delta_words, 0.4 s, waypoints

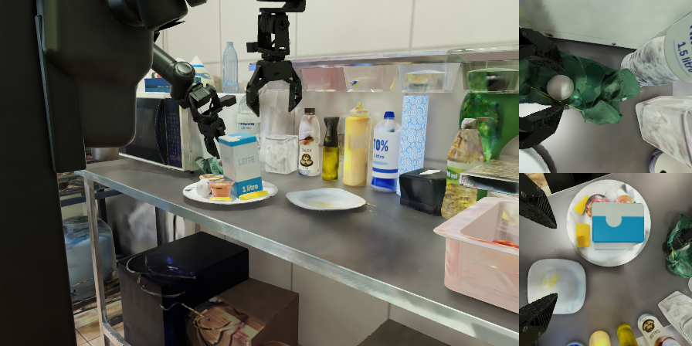R 43 94 1071, 3 98 20, 90 -12 42, 95. L -132 262 1376, 24 91 33, 73 6 -68, 55. Camera 327, 0 22 98, 100 0 0

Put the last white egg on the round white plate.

R left 1 down 1 tipaway 0 L left 1 down 10 near 1 tipaway 0 open 1
